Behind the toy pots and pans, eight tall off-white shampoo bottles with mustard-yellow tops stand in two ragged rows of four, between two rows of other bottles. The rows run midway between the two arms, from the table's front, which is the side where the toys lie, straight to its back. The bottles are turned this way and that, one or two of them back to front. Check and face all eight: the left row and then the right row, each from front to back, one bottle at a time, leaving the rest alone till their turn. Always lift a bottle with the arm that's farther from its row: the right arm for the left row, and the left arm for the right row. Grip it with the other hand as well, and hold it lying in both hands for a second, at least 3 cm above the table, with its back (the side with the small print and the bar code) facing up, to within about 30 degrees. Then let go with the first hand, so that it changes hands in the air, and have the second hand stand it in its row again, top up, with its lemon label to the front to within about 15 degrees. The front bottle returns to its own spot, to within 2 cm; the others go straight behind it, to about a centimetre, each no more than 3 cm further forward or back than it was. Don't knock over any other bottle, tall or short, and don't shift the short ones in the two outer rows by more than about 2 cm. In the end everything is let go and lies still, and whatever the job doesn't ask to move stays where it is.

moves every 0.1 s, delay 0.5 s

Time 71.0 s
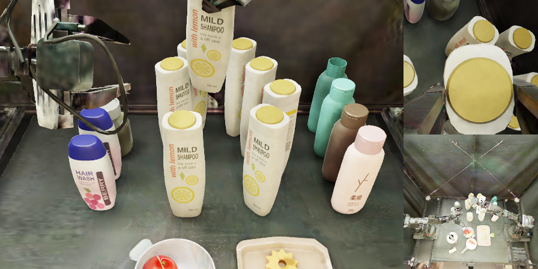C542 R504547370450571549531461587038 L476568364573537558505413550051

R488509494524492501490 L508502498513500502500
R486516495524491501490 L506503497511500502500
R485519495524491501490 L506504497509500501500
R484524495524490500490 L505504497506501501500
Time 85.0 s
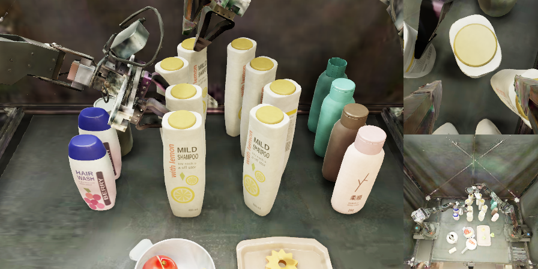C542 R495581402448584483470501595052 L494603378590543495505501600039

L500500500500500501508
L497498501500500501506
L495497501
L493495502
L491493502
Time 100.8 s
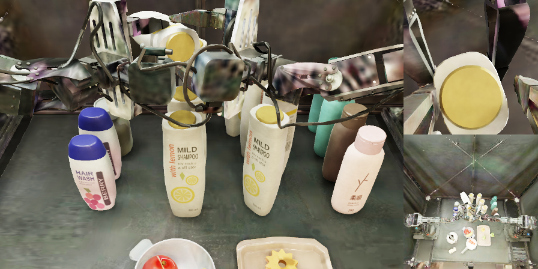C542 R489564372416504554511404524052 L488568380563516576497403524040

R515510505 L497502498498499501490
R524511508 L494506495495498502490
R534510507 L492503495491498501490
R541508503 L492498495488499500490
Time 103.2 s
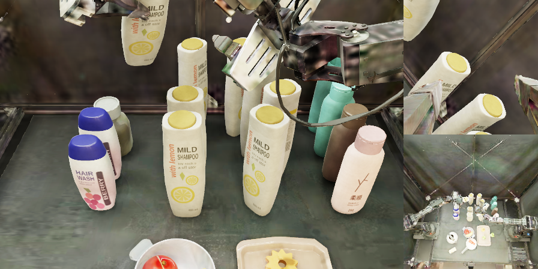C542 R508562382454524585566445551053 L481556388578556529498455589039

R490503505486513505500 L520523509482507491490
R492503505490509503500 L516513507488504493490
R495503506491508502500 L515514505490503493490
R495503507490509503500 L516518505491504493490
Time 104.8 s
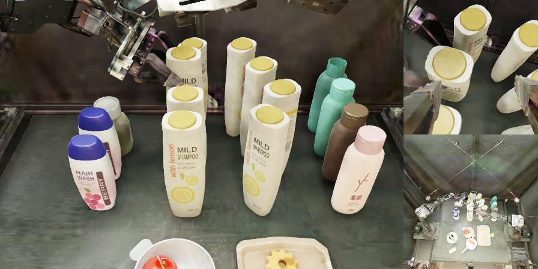C542 R501561385486566574597492525053 L493596395586549483520499598039

R500503506496504502500 L504502501498498497490
R501503506496504502500 L504502501498498497490
R500504506498503501500 L504500501498498497490
R500504505 L504497501498497497490
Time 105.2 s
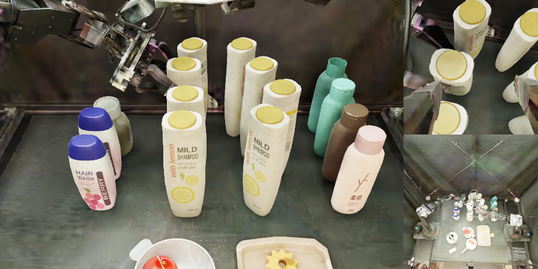C542 R500561385488570571598497520053 L493600395586549484519499598039

R499503505 L503497501498498497490
R499504505 L503496501498498497490
R499503505 L503497501498498498490
R500502504 L503497501498498498490
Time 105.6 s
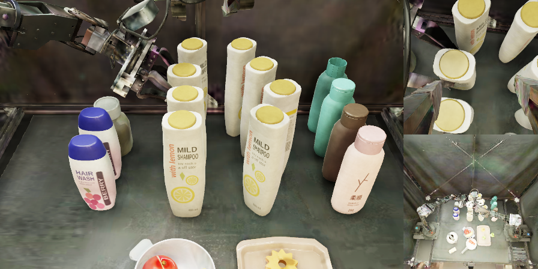C542 R501561385489573567599501516053 L493603395586549483520499598039

R500501503 L503497501
R500500502 L502497500
L502497500
L501498499
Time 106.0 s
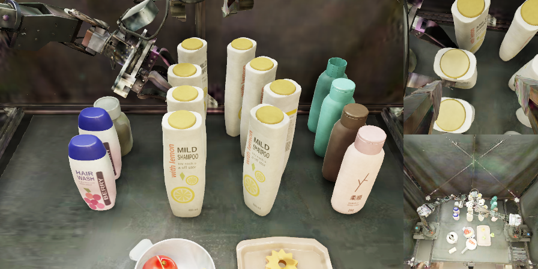C542 R500562385489573567599501515053 L493603395586548484519500598039

L501498499
hold
hold
hold
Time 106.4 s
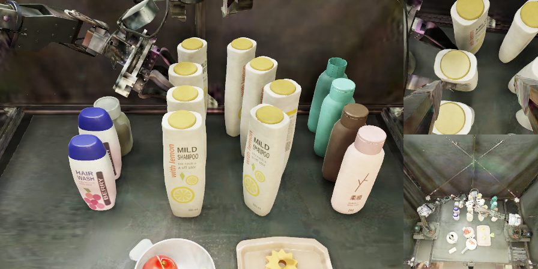C542 R500562386490573567599501515053 L494602395587547484517501598039

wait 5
L500502500
L500504500
L500503500
L500504500
L500503499
L500503499
L500503499500500500514
L500501500500500500507
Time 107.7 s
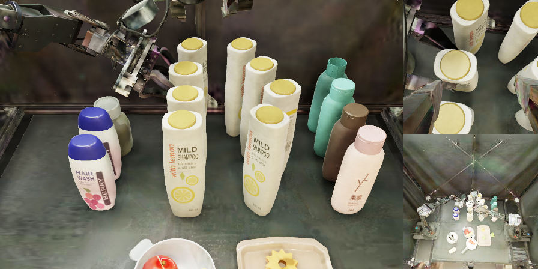C542 R500562386490573568599500515053 L494602395587546485517500599039

R498512510 L497499501500500500506
R496522520 L494499501
R497524520499501499500 L494499501
R497529521 L491498502
R496532522 L488497503
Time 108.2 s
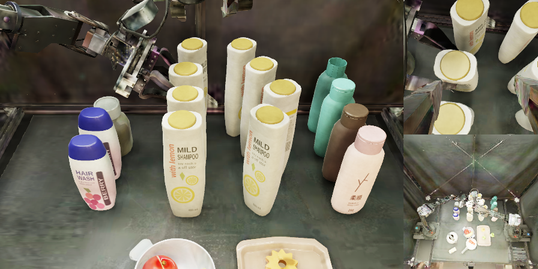C542 R500562386490573568599500515053 L494602395588546485517500599047

R495537525 L485495505
R498526517 L488497504
R498527517 L485493505
R497531518 L481488504
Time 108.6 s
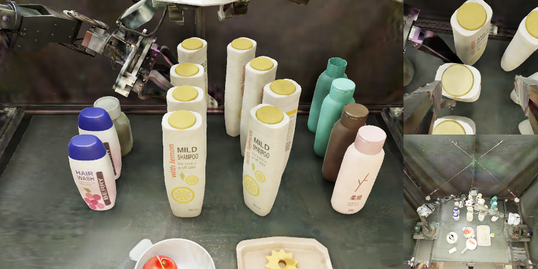C542 R499567393490573568599500515053 L494601394588545484518500598047

R497529516 L481489505
R500518510 L475486506504497505505
R501510503 L468484505507496509505
R500506498 L467479502512494512500
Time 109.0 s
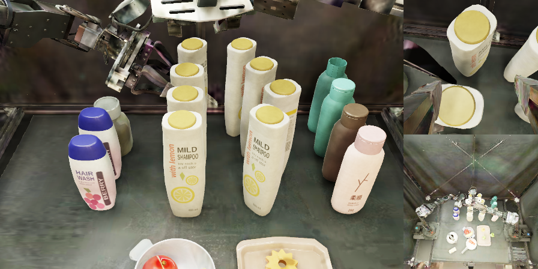C542 R498576400490573568599500515053 L491599395588545484518500598047

R500505498 L470479499515492514500
R501505498 L476478492517492515500
R501505498 L483479485518493515500
R501504498 L491489488513496510500
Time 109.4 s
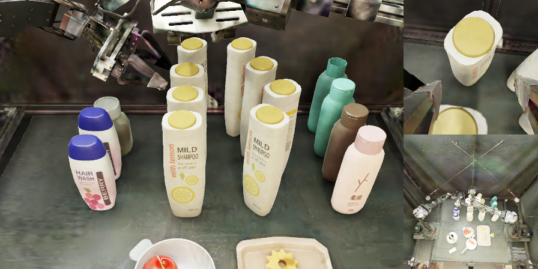C542 R497582405490573568599500515053 L484592396586549487516497599050

L493492490512496508500
L492494491512495508500
L494492490513496507500
L497496493509498506500
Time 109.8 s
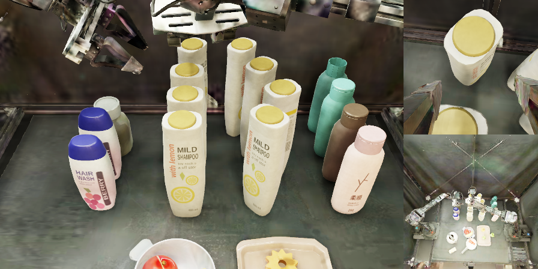C542 R497583405490573568599500514053 L475584394579561503509484598051

L497499496508498505500
L496499497508497504500
L498499496508498503500
L499499497507498503500
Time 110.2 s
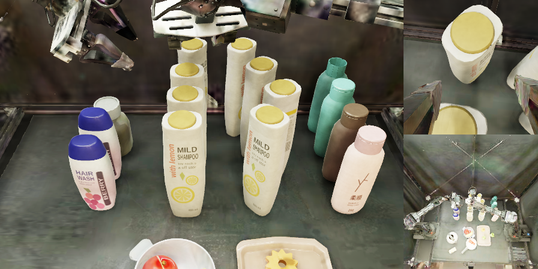C542 R498584405490574567599500514053 L473577388573566517506469595051

R499498499 L499501498506498503500
L499500498506498503500
L499500498506499503500
L500502500505499503500
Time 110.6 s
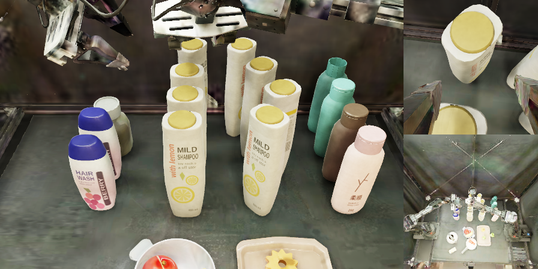C542 R498584405491574567599500514053 L472575385570567524506461592051

L500504503503499502500
L501505504
L500505504
L500505504
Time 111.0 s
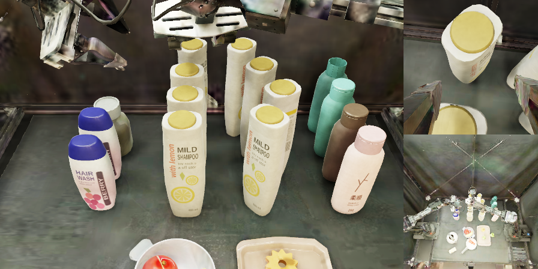C542 R498584405491574567599500514053 L471573383569567529505456590051

L500505504
L501504503
L501504502
L501503502
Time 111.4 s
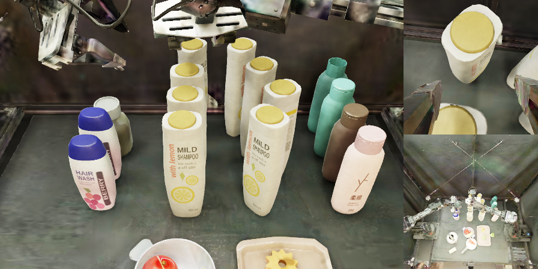C542 R498584405491574567599500514053 L471572383568567531505453588051

L501504501
L500503500
hold
hold
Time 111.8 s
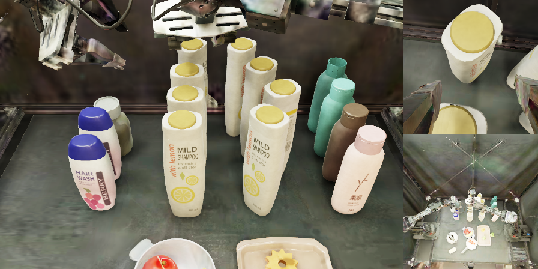C542 R498584405491574567599500514053 L471573383567567532505453588051

hold
R498511510 L500498498502500500500
R497522520501500500500 L501497496505500500500
R498522517 L501497496504500500500
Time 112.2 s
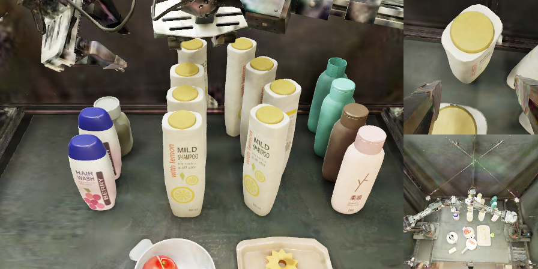C542 R498584405491574567599500514053 L471574384567567532505453588051

R501526521 L501493494507500500500
R500527523501501498500 L500491493510500500500
R500526524 L501489489513500499500
R501523523 L501488488514500499500
R500517519 L500488487515501499500
R500511517 L500489488516502499500
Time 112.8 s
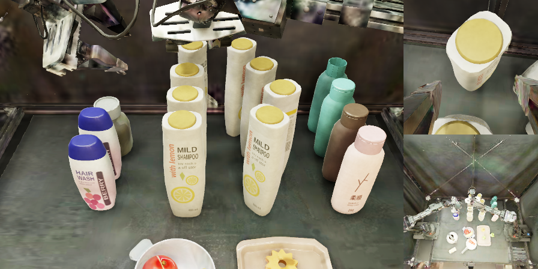C542 R496588409488572568599502515053 L472574383566566535505449586051

R499506511 L500488488517502499500
R500504508 L500489487518501499500
R500503505 L500489487518501499500
R500502505 L500489487519502499500
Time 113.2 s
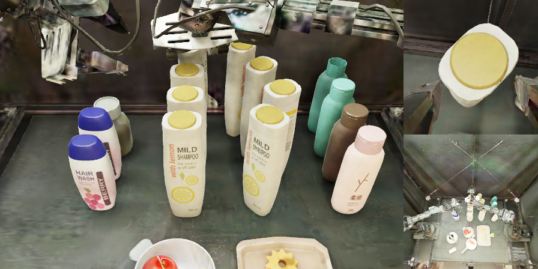C542 R496595415490572568599500514053 L472571378566560544504438578051

R500503504 L499489488519502498500
R501504504 L498490488519501498500
R501502504500500500460 L499491488518501497500
R501502503500500500460 L499491488518501497500
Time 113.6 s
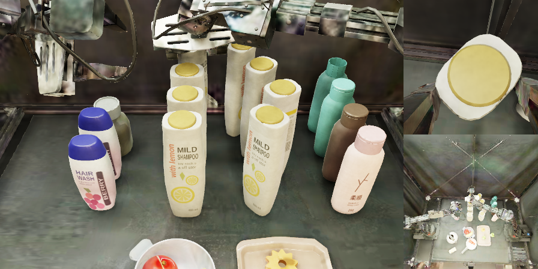C542 R495595417490572569599500514053 L473568373568550554504425566051

R501501502500500500460 L499492490518501497500
R500501501500500500460 L499492490518501497500
R501501501500500500460 L498493491516501497500
L498494493515501497500
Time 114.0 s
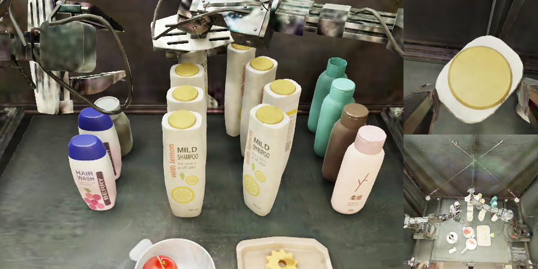C542 R495596418490572568599500514045 L473566368570537561502413550051

L499497496510500498500
R501498499500504500490 L499497497509500498500
R502496498500507500490 L499497497509499499500
R503496497500512500490 L500497498507499499500
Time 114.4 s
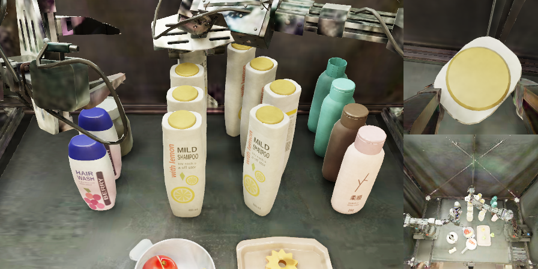C542 R495596418490572569599500514045 L473564364572522565499405533051

R502496495500515500490 L500498499504500499500
R500497495501516500490
R500498495501516500490 L499499501
R499499495501513499490 L499498501
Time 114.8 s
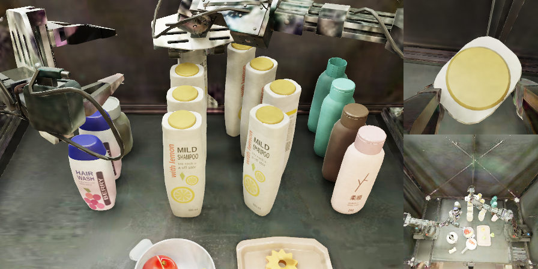C542 R496596418492572569599501511045 L473563362573513567497403522051

R498499495500511499490 L499498502
R499499495500507500490 L499498502
R500499496500503500490
R499499495
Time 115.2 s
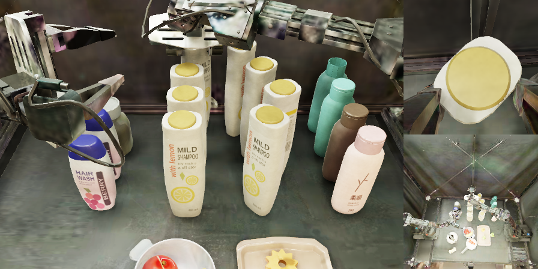C542 R497596419506572569600501491045 L473563361574511566497402520051

R498499495
R499499495
R499499496
R499499496
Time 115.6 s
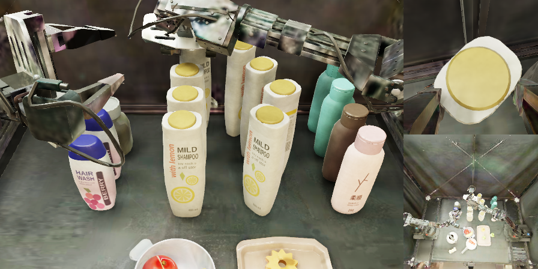C542 R497596418512572568598501482045 L473563361574510567497402519051

R500499498
R499499498
R499499498
R499499499
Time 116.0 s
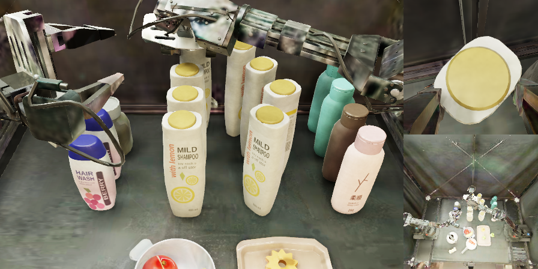C542 R497596418512572568598501481045 L473563362574510567497402519051

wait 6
R500499500500500500514
R500500500500500500509
R500499500500500500508
hold
hold
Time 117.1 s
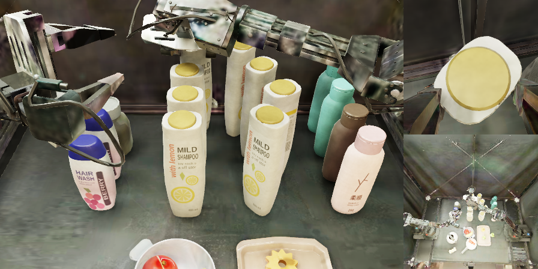C542 R497596418513572568598500481045 L473563362574510567497402519051

hold
hold
hold
hold
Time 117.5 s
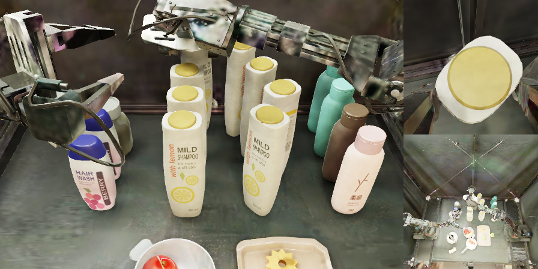C542 R497596418513572568598500481052 L473563362574510567497402519051

R499500497
R498500494
R497499488
R497498482
R497493476
R497484473
R499467481501495500500
R500455489501490500500
R502452498500485500500
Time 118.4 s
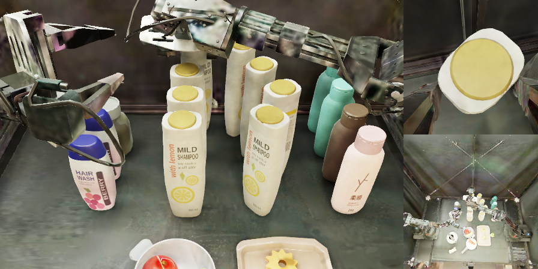C542 R496596416513572568598500481052 L473563362574510567497402519051

R503454503499482500500
R505462507498480500500
R509469510497480500500
R512478511497480500500
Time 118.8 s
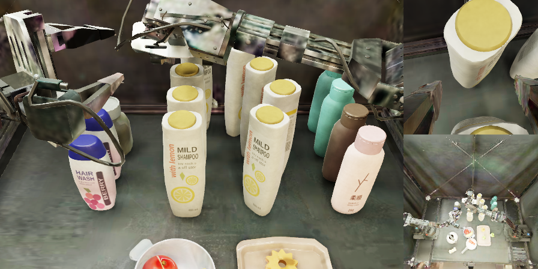C542 R494592407512572568599497486052 L473563362574510567497402519051

R514483511497479500500
R515489510497479501500
R516493509496479501500
R518498508496479501500
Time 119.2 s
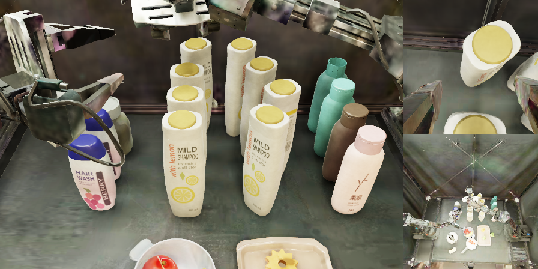C542 R493578407494574567599494514052 L473563362574510567497402519051

R519502507496479501500
R519505506496479502500
R518508504496479502500
R518512504497480502500
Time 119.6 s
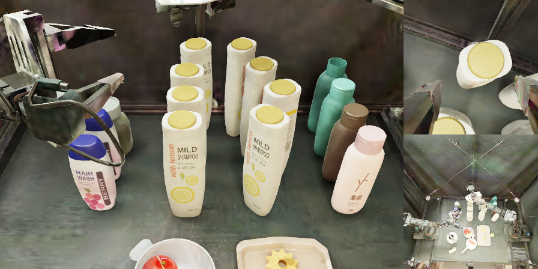C542 R497574410477577560591494542052 L473563362574510567497402519051

R516513503497480502500
R511509501497488502500
R509509500496490502500
R507510499497489502500
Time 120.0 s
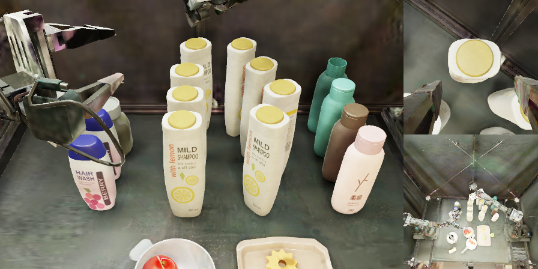C542 R502575412462579548575495566052 L473563362574510567497402519051

R508511500497489502500
R508508502498494502500
R506506501498496501500
R505506500498495501500
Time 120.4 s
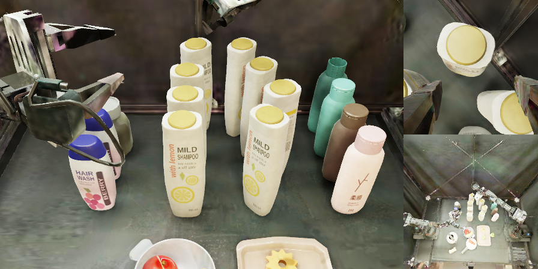C542 R506579412453580538559497580052 L473563362574510567497402519051

R505509500497495501500
R506510501497495501500
R506509502497497500500
R504507502497499501500
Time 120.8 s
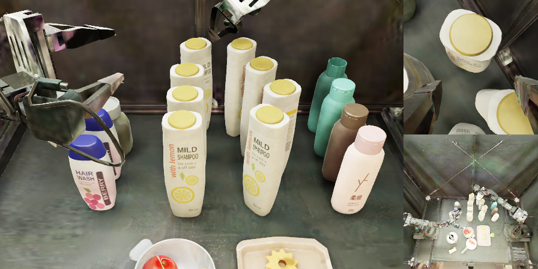C542 R507582412449580531549498587052 L473563362574510567497402519051

R503507501
R503507502497501500500
R503506502
R503506502
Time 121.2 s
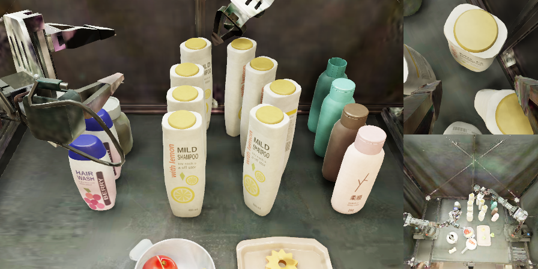C542 R508583412446580527542498591052 L473563362574510567497402519051

R502506502
R501504501
R500504501
R500503500
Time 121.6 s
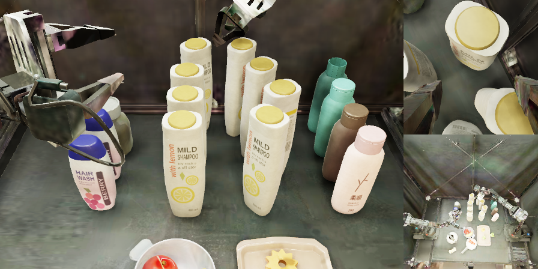C542 R509583411446580526542499591052 L473563362574510567497402519051

hold
hold
hold
hold
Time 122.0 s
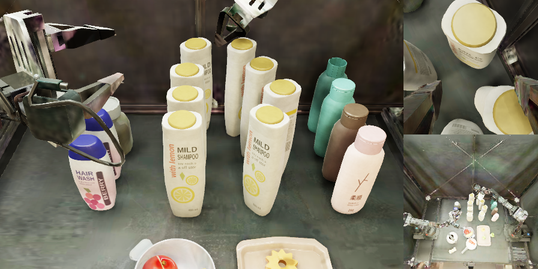C542 R509584412446580525542500591052 L473563362574510567497402519051

hold
hold
R491511505 L499501501
R483522509 L499500502
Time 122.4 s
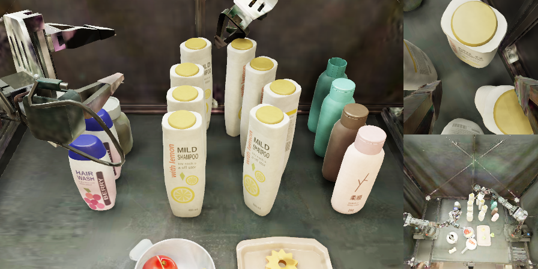C542 R509585412446581525543500591052 L473563362574510567497402519051

R477524510 L499500504
R475517508 L498500505499500501500
R480507504502499502500 L498501504
R480502502502499502500 L499501503
R481500503
R484498502
R485495501
